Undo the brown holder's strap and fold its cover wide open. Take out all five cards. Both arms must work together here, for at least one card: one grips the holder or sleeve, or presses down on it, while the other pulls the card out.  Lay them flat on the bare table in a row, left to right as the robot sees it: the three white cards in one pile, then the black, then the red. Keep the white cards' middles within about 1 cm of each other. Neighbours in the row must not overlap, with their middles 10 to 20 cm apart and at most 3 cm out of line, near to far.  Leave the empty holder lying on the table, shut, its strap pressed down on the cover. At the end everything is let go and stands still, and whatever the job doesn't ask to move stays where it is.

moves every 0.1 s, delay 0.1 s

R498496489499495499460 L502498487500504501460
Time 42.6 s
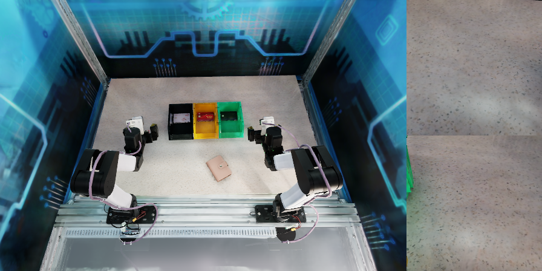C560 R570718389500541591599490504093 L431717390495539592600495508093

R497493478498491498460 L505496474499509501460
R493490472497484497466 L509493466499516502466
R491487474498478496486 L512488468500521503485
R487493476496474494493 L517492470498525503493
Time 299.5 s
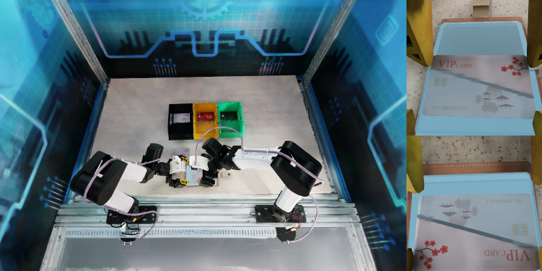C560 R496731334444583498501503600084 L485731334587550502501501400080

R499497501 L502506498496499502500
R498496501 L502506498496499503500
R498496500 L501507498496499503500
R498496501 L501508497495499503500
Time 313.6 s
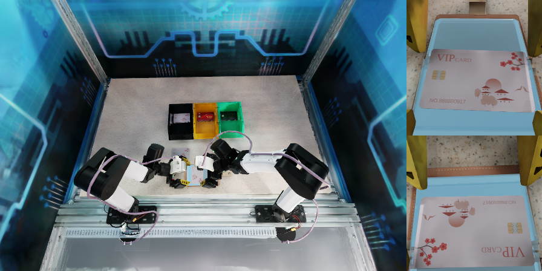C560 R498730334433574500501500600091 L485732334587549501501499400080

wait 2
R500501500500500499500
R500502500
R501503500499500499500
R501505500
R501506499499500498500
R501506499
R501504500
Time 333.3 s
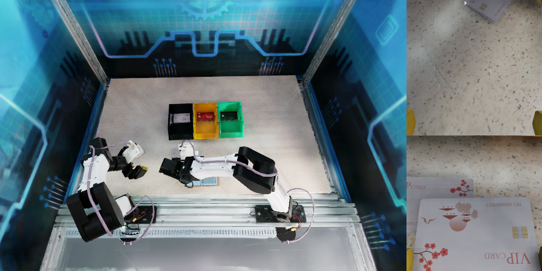C560 R484727351500574568600496504084 L435719343557574536557496418080

R489493506507504504500 L501494504504500498500
R489493506507504504500 L501495504503500499500
R489493506507504505500 L501497503
R489493506507504505500 L501497503
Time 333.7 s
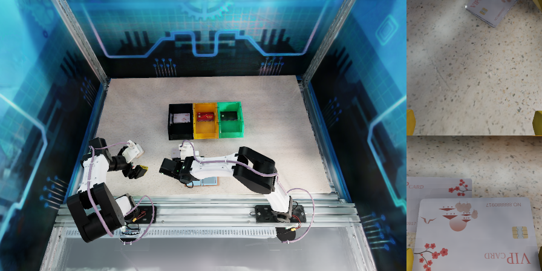C560 R484727351500574568600496504084 L435718344557573537557496418080

R488493506507504505500 L500497503
R489493506507504505500 L500497503
R489493506507504505500 L500497503
R489493506507504504500 L501497503
R489493506507504504500 L501498503
R488493506507504504500 L500498503
R488493506507504505500 L500498503
R488494506507504505500 L500498503
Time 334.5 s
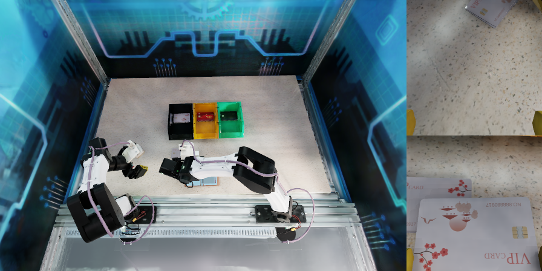C560 R484727351500574568600496504084 L435718344557573537557497418080

R489494505507503505500 L500498503
R489494505507503505500 L500498503
R489494505507503505500 L500498503
R489494505507503504500 L500498503
R490494505507504504500 L500498502
R490495505506503504500 L500499502
R490494506505503504500
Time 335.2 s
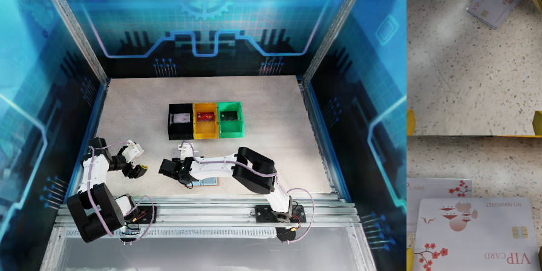C560 R484727351501573569600496503084 L435718344557573538557497418080

R490494506505503504500
R490494506505503504500
R491495506505503504500
R491495505505503504500
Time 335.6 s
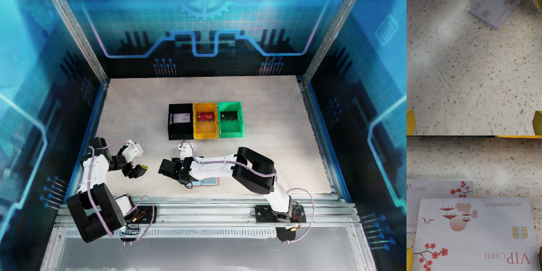C560 R483726351501572569600496503084 L435718344557573538557498418080

R491495505505503504500
R483496510505503504500
R476498515505503504500
R471500519505503504500
R475501519504503503500
R480500517504502502500
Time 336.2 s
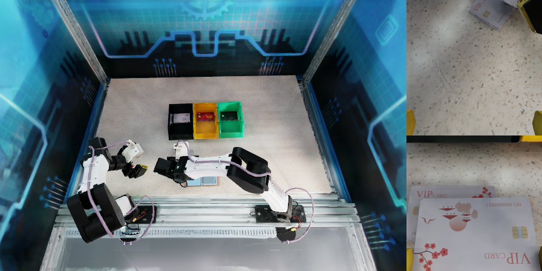C560 R475728353498572570600500503084 L435718344557573538557498418080

R486500516504502501500
R489501515503502500500
R490502514503502500500
R490502513503502500500
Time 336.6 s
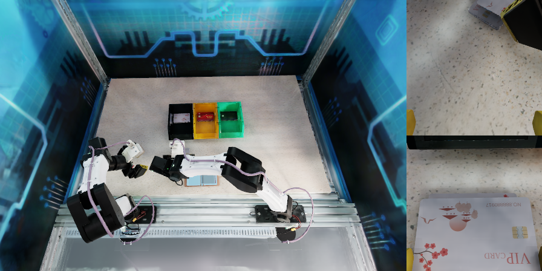C560 R472729356498571570600500503084 L435718344557573538557498418080

R491503512503502500500
R492504512503502501500
R494504512503502501500
R495502511503502501500
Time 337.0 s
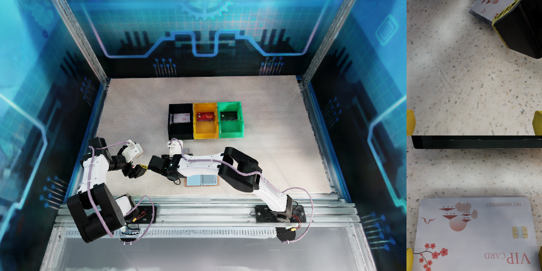C560 R472730356499572570600498503084 L435718344557573538557498418080

R495500510503502501500
R494499509503502502500
R494498509503502502500
R494498509503502502500
R494498509503502502500
R494498509503502502500
R494499509503502502500
R495499509503502502500
R495499509503502502500
R495499509503502502500
R495499509503502502500
R495499509503502501500
R495499509503502501500
R495499509503502502500
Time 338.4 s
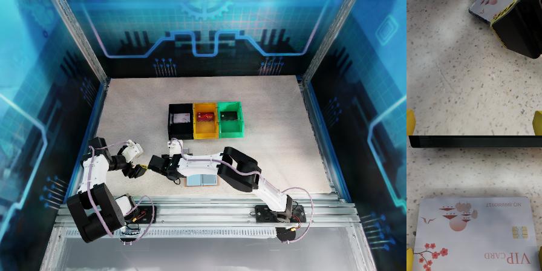C560 R471730357499572570600499503084 L435717344557573538557498418080

R495499509503502502500
R496499509503502502500
R496499508503502501500
R496499508503502501500
R496499508503502501500
R496499509503502502500
R496499509503502502500
R497499508503502501500
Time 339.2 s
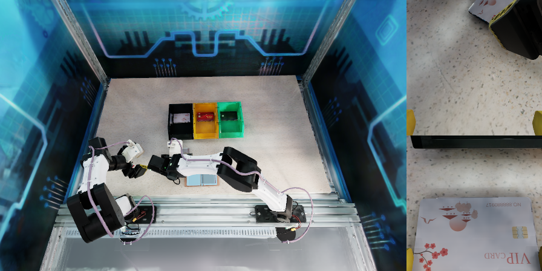C560 R471730357499572570600499502084 L435717344557573538557498418080

R497499507503502501500
R497498507503502501500
R497498507503502501500
R497497507503502501500
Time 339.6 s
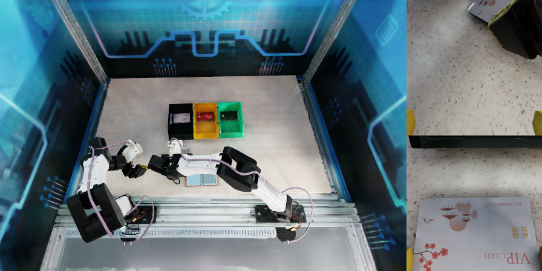C560 R471731357499572570600499502084 L435717344557573538557498418080

R497498507503502501500
R497498506503502501500
R497498506503502501500
R497498506503502501500
R499499506503502501500
R500500506503502500500
R501501506503502500500
R502502506503502500500
R502502506503502500500
R503502506503502499500
R503503506503502499500
R503503506502502499500
R503503506502502499500
R503503506502502499500
R502502506503502499500
R502503505503502500500
R501502504
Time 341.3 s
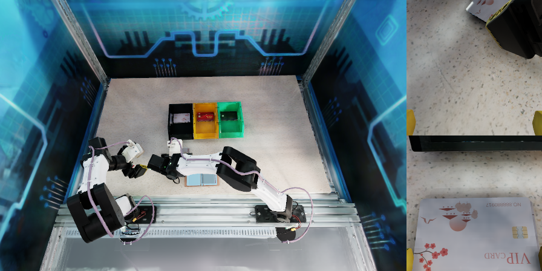C560 R471731358500571570600498502084 L435717344557573538557498418080

R501501504
R501501504
R501501504
R501501504
R501501504
R501501503
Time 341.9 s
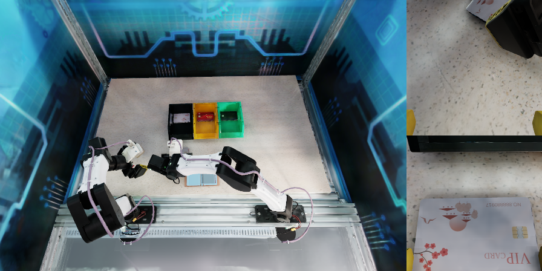C560 R471731358501570571600498501084 L435717344557573538557498418080

R500501503
hold
hold
hold
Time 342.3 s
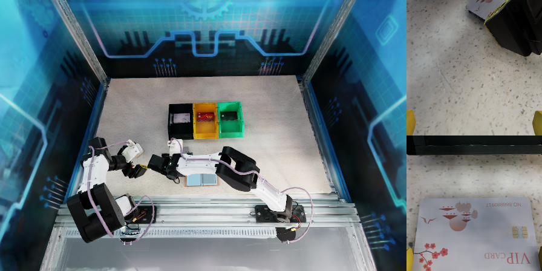C560 R471731359501570572600498501084 L435717344557573538557498418080

hold
R499502499500500500500
R500503498
R501503497
R501503496499499499500
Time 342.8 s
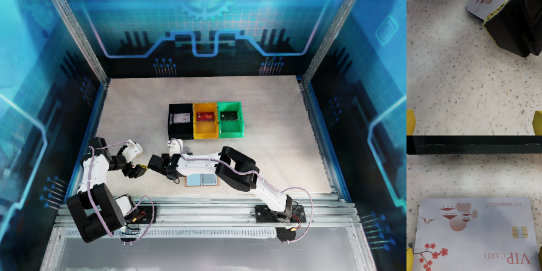C560 R471732359501570572600497501084 L435717344557573538557498418080

R501503496
R501503496
R501503496
R501503496
R500502496
R500501497
hold
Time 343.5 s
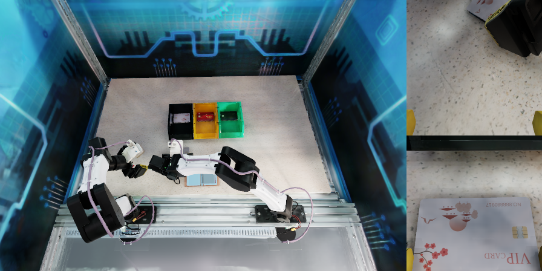C560 R472732359502570571600496501084 L435717344557573538557498418080

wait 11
R499499499500500500506 L500500500500500500480
R499499499500500500506 L500500500500500500480
L500500500500500500490
hold
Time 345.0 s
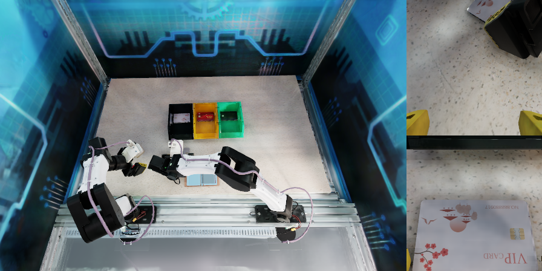C560 R472732359502570571600496501089 L435717344557573538557498418061

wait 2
R499491500
R498482500
R497474501
R495465502
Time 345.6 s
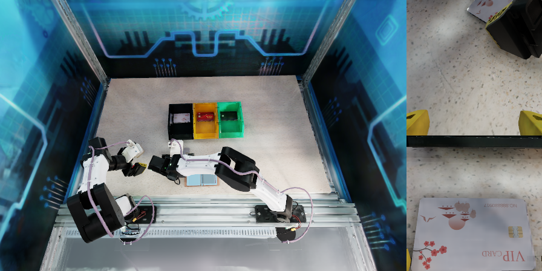C560 R472731358503570571600495501089 L435717344557573538557498418061

R495461502
R496458501
R507459496501496503500
R516461492501492504500
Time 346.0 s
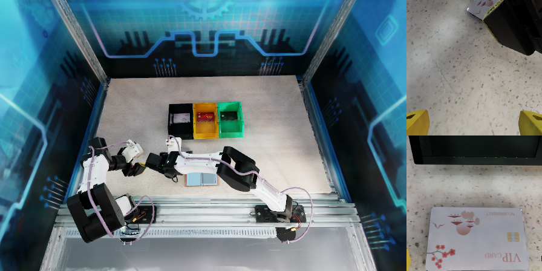C560 R473725358503571571600493502089 L435717344557573538557498418061

R523466489502485505500
R517471490502479508500
R510477491502474509500
R505480493502472510500
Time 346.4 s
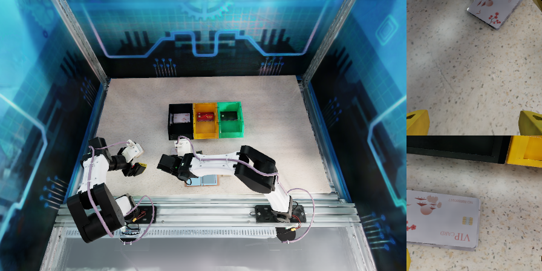C560 R485722351492572569598491520089 L435717344557573538557498418061

R502480495503470511500
R502479497503470512500
R501478497504470513500
R500477495504469513500
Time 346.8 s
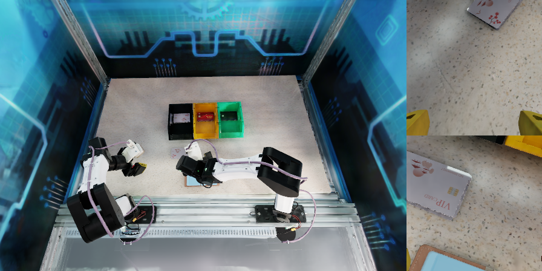C560 R492723348475573564591494542089 L435717344557573538557498418061

R500478493504469513500 L512501498500502500500
R500478492505468513500 L524502495500503500500
R498478493505470513500 L536504493499507500500
R497478492505471512500 L540510490497507500500
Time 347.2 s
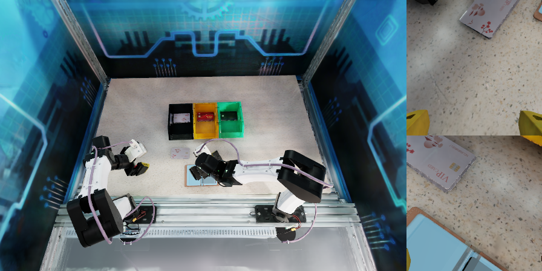C560 R500724345457572554577498563089 L442715344560571536551501414061

R494477493505474512500 L536514491495506501500
R495478493505475512500 L535516492496505502500
R497479492505476512500 L534515495497505503500
R499480492505476512500 L535514496498505504500
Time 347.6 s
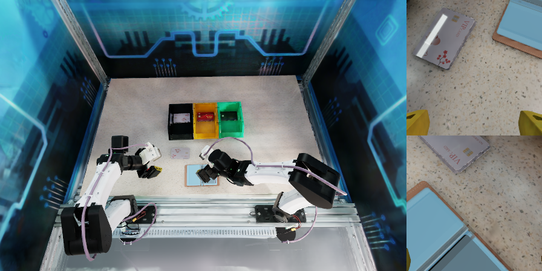C560 R504725343445571543562501578089 L459717339566572523536497407061

R499480491506475512500 L535514498499505504500
R499480491506475512500 L535515500499505504500
R499480490506475512500 L535517500499505504500
R500480489506474512500 L535517501499505504500
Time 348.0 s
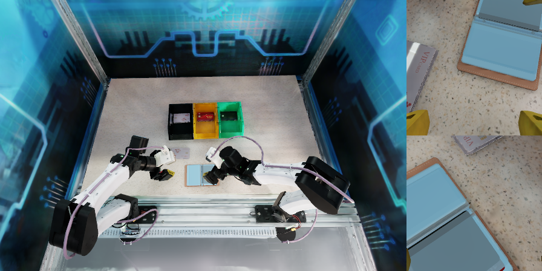C560 R508726341437570533550503587089 L471719335567573513524496403061

R501481489507474512500 L537514503501505504500
R502482488507474512500 L538511505502505503500
R502485486506474511500 L538507509504505502500
R501486486506475510500 L535503513506504501500
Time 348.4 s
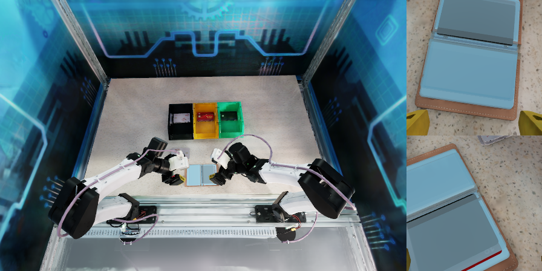C560 R513726339428567521532504595089 L484724331566576501511492401061

R501487486505478510500 L530503513506503500500
R501489486504480509500 L525503511506502500500
R501491487503483508500 L520503511505500500500
R501493488503484507500 L516504511505500501500
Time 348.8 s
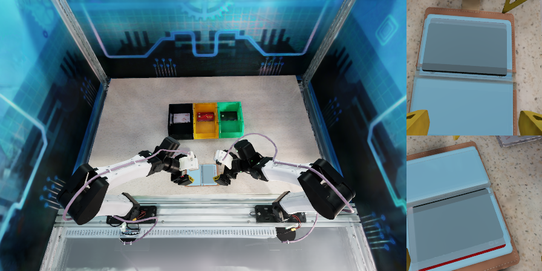C560 R514725337424564513520503598089 L490724331566575498505493400061

R501495489503484507500 L514505511505500501500
R501498490502485506500 L513505510504500501500
R501498490501485506500 L512506509504500501500
R500497491501486507500 L512505509504500501500
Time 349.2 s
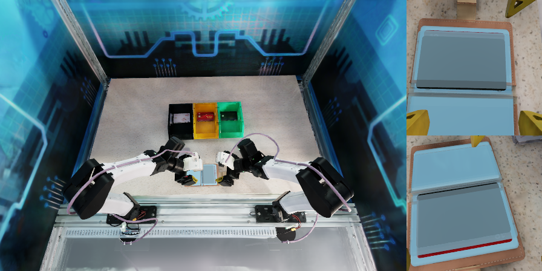C560 R516728335423564505509503600089 L494726331565576496502493400061

R499494493502486507500 L511506509504500501500
R497492495502488508500 L510505510504499500500
R495489496503490508500 L507504510504499500500
R494486499503493508500 L505503510504498500500
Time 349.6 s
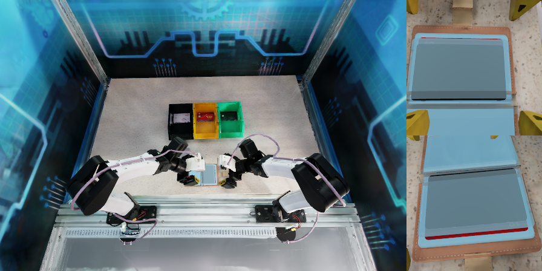C560 R518730333423564500503504600089 L496726331565576495500493400061

R493484500503494508500 L505503509504498501500
R494485501502495508500 L504503509504498501500
R494485501502495507500 L504503509504498501500
R494485501502496507500 L503503509504498501500
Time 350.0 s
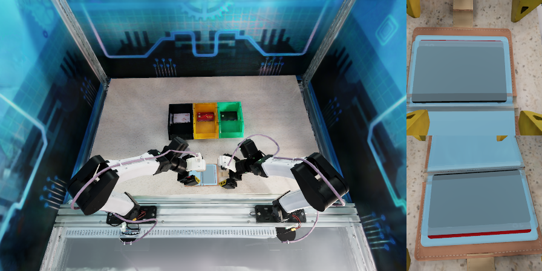C560 R518730333423564499501503600089 L496726331565576495500493400061

R494485501502496507500 L503503509504498501500
R493485502502496508500 L503503509504498501500
R493485502502496507500 L503503509504498501500
R493485502502496507500 L503503509504498501500
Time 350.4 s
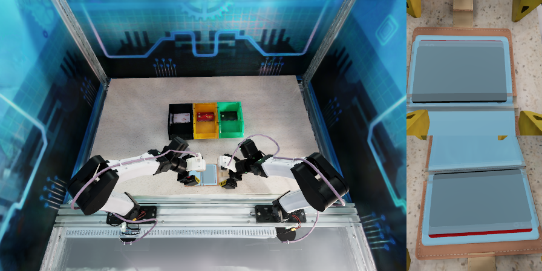C560 R518730333423564499501503600089 L496726331565576496501494400061

R493485502502496507500 L503503508503498500500
R493485502502496507500 L503502506
R493485502502496508500 L502500504
R494486502502496507500 L501500502
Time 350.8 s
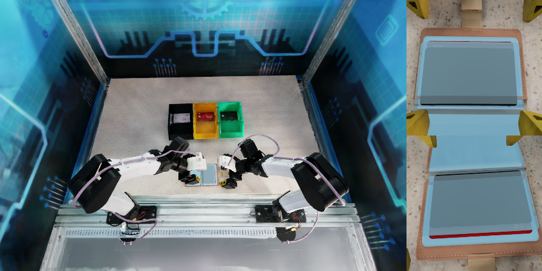C560 R517729333422562498500503600089 L497727333565576498502496400061

R496489501501497506500
R496490502502498505500
R496491502501498504500
R496492502502498504500
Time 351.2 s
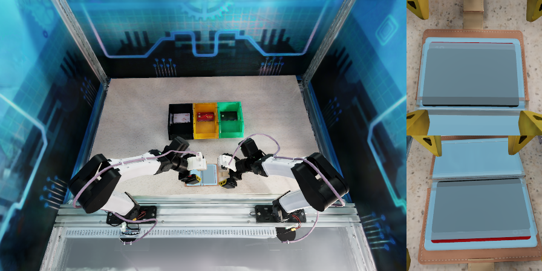C560 R517728333421561497499503600089 L497727333565576499502497400060

R497492502502498504500
R497493501501499503500
R497492501501499503500
R497492501501499503500
R497493501501499503500
R497493501501499503500
R497493501501499503500
R493496504504499502475 L503506500502500499500
R488500506506499501475 L507512500504500497500
R490503507505499500488 L505515499503500498500
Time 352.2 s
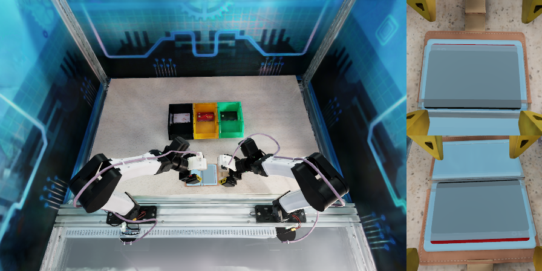C560 R516728333420561497498502600065 L499727334566575500502499400060

R493506506503500499500 L499517497500500500500
R496506507502501499500 L495515497498499502500
R497505506502502499500 L494513496498499502500
R497504505502501499500 L493513495497499503500
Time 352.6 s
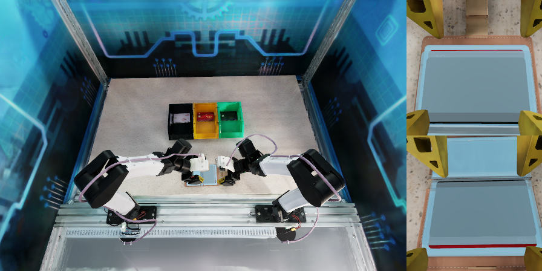C560 R515731333422562496497503600065 L500730334567574500501499400060

R497503505502501499500 L492513494497499503500
R497503505 L490513493497500503500
R497501505 L489512493498500502500
R497500505 L488512493
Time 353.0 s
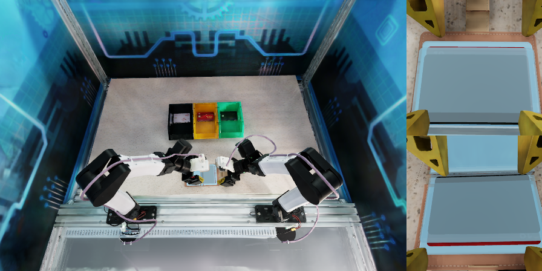C560 R516732333422563495497504600065 L500732334566575500502498400060

R497499505 L487512493
R497499506503501500500 L490512493
R497499506 L491514493498500502500
R497499506 L493515493498500502500
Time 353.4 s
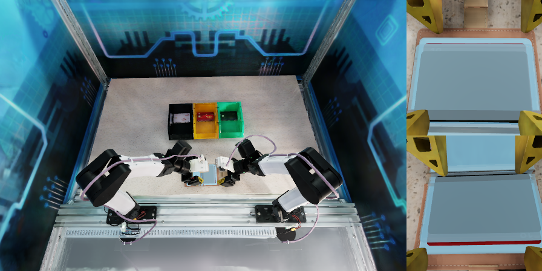C560 R516732333422563495497504600065 L499732333567575500502499400060

R497499505 L495515493498501503500
R497499505 L496515493497500503500
R497499505 L496515493497500503500
R497499504 L495515494497500503500
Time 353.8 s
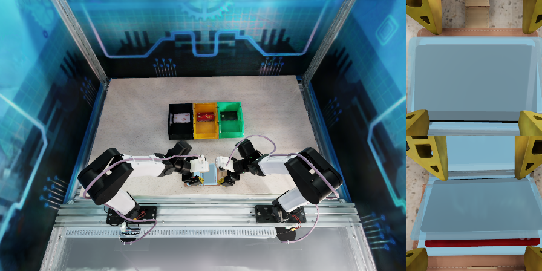C560 R515732333422563496497503600065 L500733334568574500502499400060

R497499504 L494515493498500504500
R497499504 L493514493498500505500
R497499503 L493514493498500505500
R498499503 L492514493498500505500
R498499503 L492514493498500505500
R498499503 L492514493498500505500
R498499503 L492514492498500505500
R498499503 L492514492498500505500
R498499503 L492514492498500505500
R498499503 L492514492497500505500
R498499503 L493514492497500504500
R498498502 L492514492497500505500
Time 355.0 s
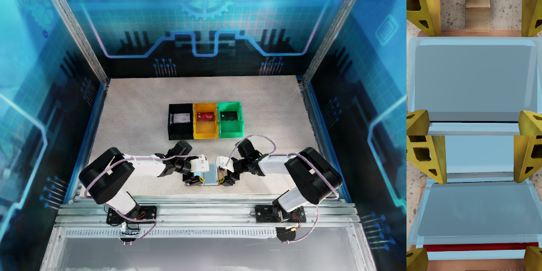C560 R515732333422563496497502600065 L501733334568573500502499400060

R499496502 L492514493498500505500
R499496502 L492514493498500505500
R498496502 L492514493498500505500
R497496502 L492514493498500505500
R495496502 L492514493498500505500
R493496502 L492514493498500505500
R500500500500500500500 L492514493498500505500
R500500500 L492514493498500505500
L492514492498500505500
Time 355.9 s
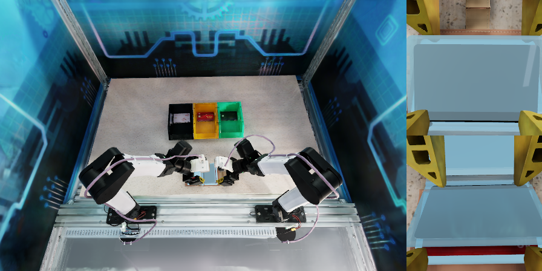C560 R515732333423564497497501600065 L501733334568573501502499400060

L492514492498500505500
R501498501 L492514492498500505500
R500497502499501501500 L492514492497500505500
R497496501499501502500 L492514492497500505500
R495496501499501503500 L492514492497500505500
R493496502499501504500 L492514493498500505500
R491496502500501505500 L492514493498500505500
